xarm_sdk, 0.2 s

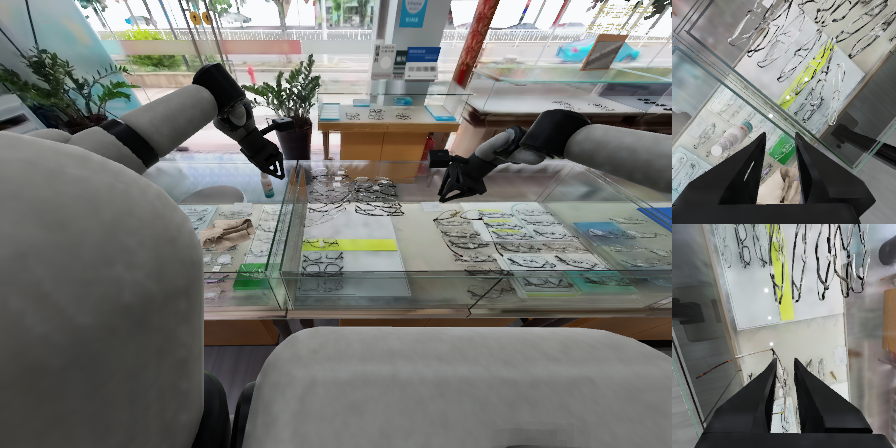R 517 -224 86, 19 31 -93, 98 -15 15, 21. L 573 224 120, 21 -33 -92, -76 -64 6, 36. Base. Camera 62 61 439, 70 0 -71, 0 -100 0
right.set_servo_cartesian([516.8, -223.9, 86.2, 171.1, -19.5, 84.0])
right.set_gripper_position(198)
left.set_servo_cartesian([573.5, 223.8, 120.2, 176.6, -22.9, -48.6])
left.set_gripper_position(337)
base.move(0.0, 0.0, 0.0)

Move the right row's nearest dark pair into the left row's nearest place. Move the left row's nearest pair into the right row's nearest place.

right.set_servo_cartesian([521.4, -190.3, 85.1, 172.6, -19.8, 84.2])
right.set_gripper_position(210)
left.set_servo_cartesian([559.4, 199.6, 113.9, 175.5, -23.5, -49.5])
left.set_gripper_position(255)
